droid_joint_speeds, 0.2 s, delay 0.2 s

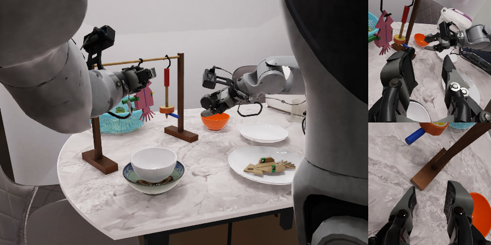R joints -70 -51 53 -104 -77 -4 32, 496 -134 120, 75 39 -53, 63 -67 40, 41. L joints 51 -17 -24 -104 17 -36 22, 399 163 284, 46 -89 1, -82 -42 39, 34. Camera -193 560 407, 71 -63 -32, -66 -75 0

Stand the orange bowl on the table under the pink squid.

[0.30, 0.30, -0.03, 0.19, 0.17, -0.75, 0.07, 0.66, 0.00, 0.00, 0.00, 0.00, 0.00, 0.00, 0.00, 0.72]
